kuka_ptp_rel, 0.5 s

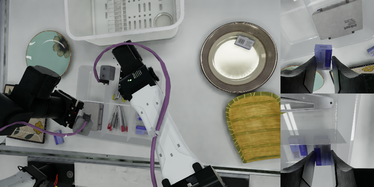R joints 31 116 87 -47 -16 -50, 348 -68 39, 5 37 -93, 99 -11 1, 28. L joints -31 97 84 -75 14 83, 271 143 124, -10 -23 -97, -92 39 0, 28. Camera 298 -197 707, 2 20 -98, 1 -98 -20

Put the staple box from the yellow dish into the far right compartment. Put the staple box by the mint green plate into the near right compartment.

R: PTP_REL {A1 0.13, A2 -0.61, A3 1.06, A4 -1.56, A5 -0.02, A6 -0.09}
R: GRIP(42.7)
L: GRIP(16.7)
